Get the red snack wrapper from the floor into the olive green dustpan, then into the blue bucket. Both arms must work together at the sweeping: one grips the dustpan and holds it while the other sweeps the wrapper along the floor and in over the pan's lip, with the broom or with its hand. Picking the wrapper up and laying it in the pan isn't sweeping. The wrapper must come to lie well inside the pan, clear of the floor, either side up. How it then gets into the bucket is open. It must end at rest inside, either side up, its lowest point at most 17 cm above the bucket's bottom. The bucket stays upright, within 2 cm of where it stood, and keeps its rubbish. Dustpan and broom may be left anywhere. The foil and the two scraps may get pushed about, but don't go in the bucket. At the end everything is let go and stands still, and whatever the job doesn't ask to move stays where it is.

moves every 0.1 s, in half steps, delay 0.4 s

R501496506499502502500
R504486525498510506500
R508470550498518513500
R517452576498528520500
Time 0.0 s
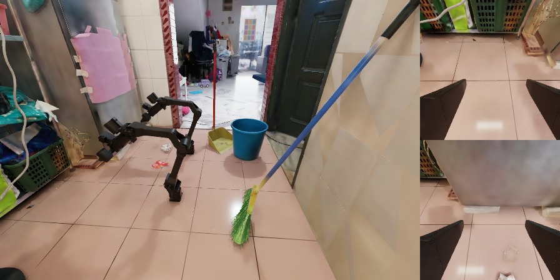C528 R371618563421561506508500600086 L363621439423564505507500600085

R530438595499536526500
R546424609500542532500
R563414618502546536500
R583406621504550540500
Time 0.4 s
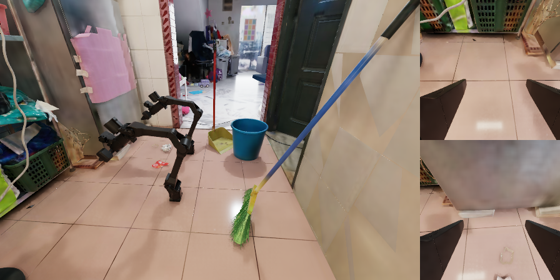C528 R373614570419557513517502599086 L363621439423564505507500600085

R602400615507554542500
R622394601511556543500
R638392581517556542500
R646396560521554539500
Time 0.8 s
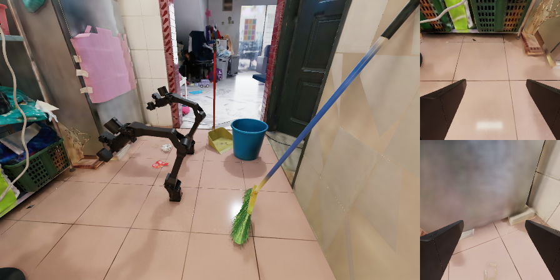C528 R385596596416535543548509587086 L363621439423564505507500600085

R651398536525554537500
R646404513527550534500
R635412490528546530500
R620422473528542523500
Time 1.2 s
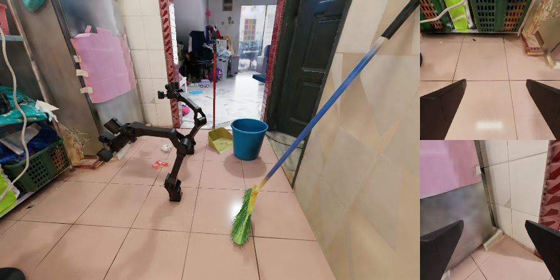C528 R412574614434506575575519564086 L363621439423564505507500600085

R601432461528538520500
R583444456526532516500
R561458460521526512500
R542470469515518506500
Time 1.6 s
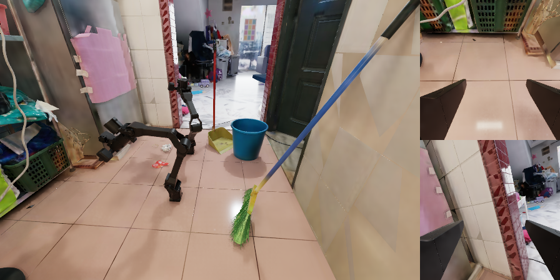C528 R437558615461481590586526543086 L363621439423564505507500600085

R523484482508510503500
R507492490
hold
hold
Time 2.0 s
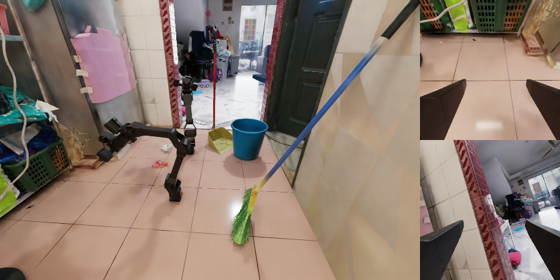C528 R454546604486460591592529527086 L363621439423564505507500600085

hold
hold
R503496500502502501500
R509490509504506501500
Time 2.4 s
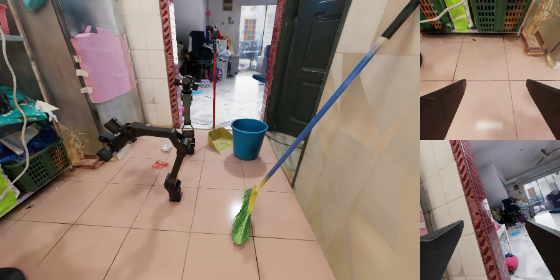C528 R455545603486459590592529527086 L363621439423564505507500600085

R520478517509512501500
R534468524513518499500
R546460528517522500500
R558454529521526498500
R568450529522530496500
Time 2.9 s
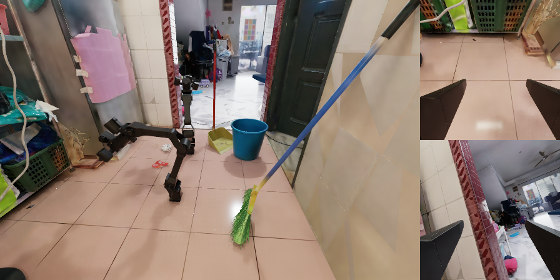C528 R457543604490456589593529524086 L363621439423564505507500600085

R578450521521532491500
R586452514523532489500
R593456505522534486500
R593464497519534484500
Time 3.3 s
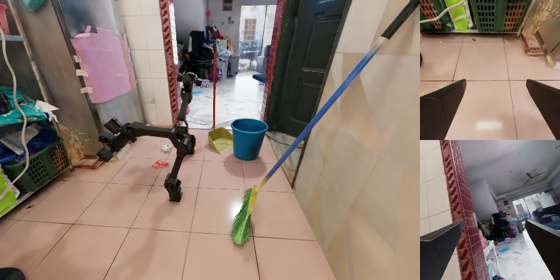C528 R466535609503446584596525513086 L363621439423564505507500600085

R593470490516534482500
R587474481513532482500
R579482475510530483500
R567486472507526483500
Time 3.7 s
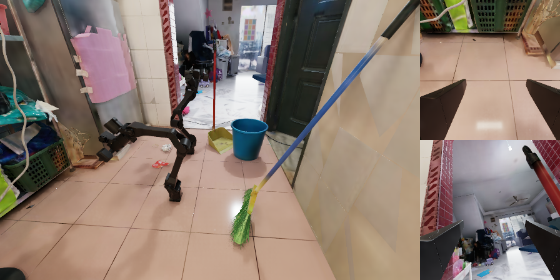C528 R483526612516433573598517493086 L363621439424564505507500600085

R556492473503522485500
R541494477503516490500
R524498487502508494500
R508498496
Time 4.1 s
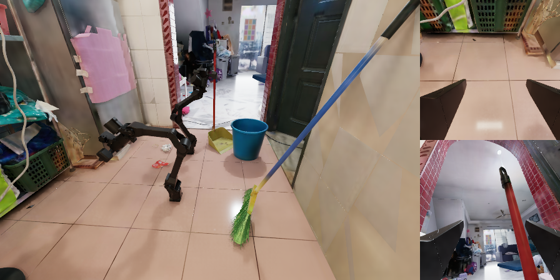C528 R502522608523425562595505470086 L363621439424564505507500600085

hold
hold
hold
hold
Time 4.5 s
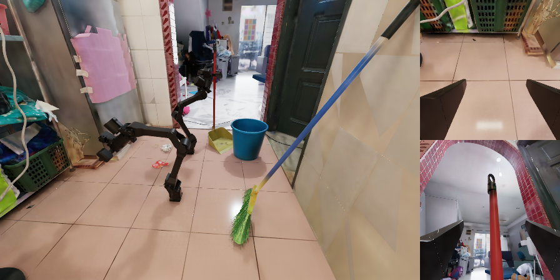C528 R507522606524423560593501464086 L363621439424564505507500600085

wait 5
R505502511500498500476
R506500519500496500476
R510500524500496500489
R509500521500496500510
R507500517
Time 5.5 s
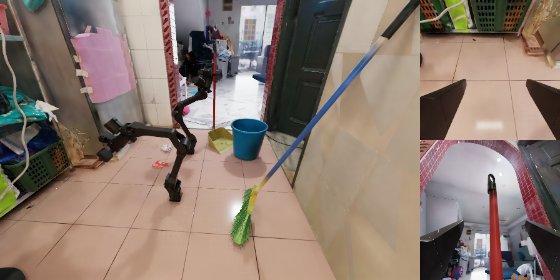C528 R507521606524423560593501464079 L363621439424564505507500600085

R504498515500496500500
R505498511
R505498511500496500500
R505500511
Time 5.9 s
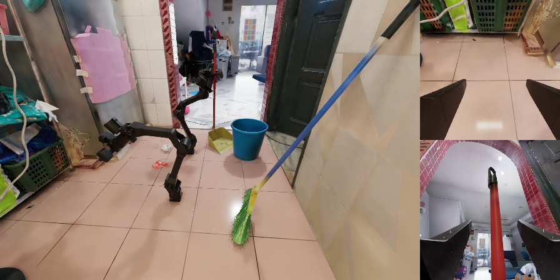C528 R509522610522424561595501467063 L363621439424564505507500600085

R504500512501496498500
R505500511
R503498510
R501498508
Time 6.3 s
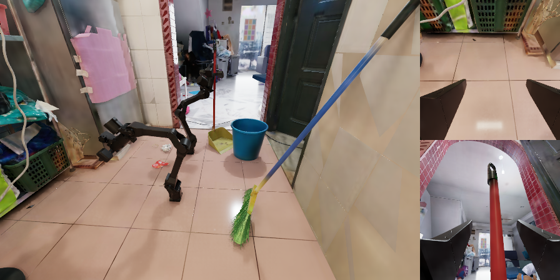C528 R510522613520424561595501469062 L363621439424564505507500600085

R503500507500498500500
R504500508
R504498508
R504498508500498500500
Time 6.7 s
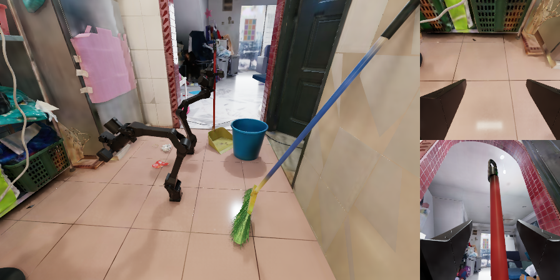C528 R511521615519423561596501471062 L363621439424564505507500600085

R504502508
R503502510500496500500
R503500510
R504498508
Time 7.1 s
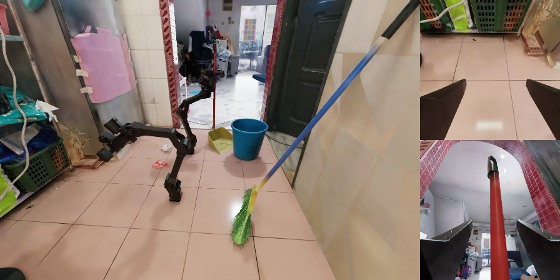C528 R512521617518423562596501472062 L363621439424564505507500600085

R502500504
hold
hold
hold
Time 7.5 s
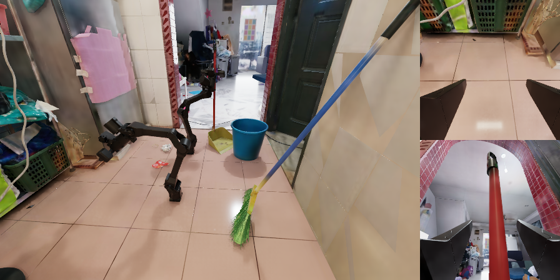C528 R512522619517423562597500474062 L363621439424564505507500600085

hold
R500500500500500500460
R500500500500498500460
R500500500500500500460
R500500500500500500473
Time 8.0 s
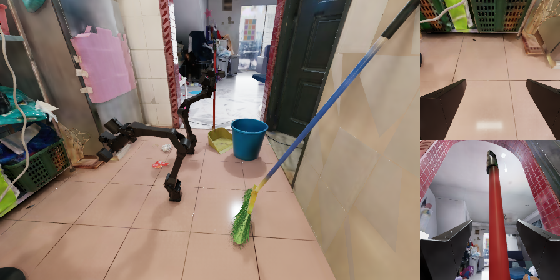C528 R513522619517424562597501474062 L363621439424564505507500600085

R502500501500500500485
R502500501500500500485
R500500500500500500485
R500488500
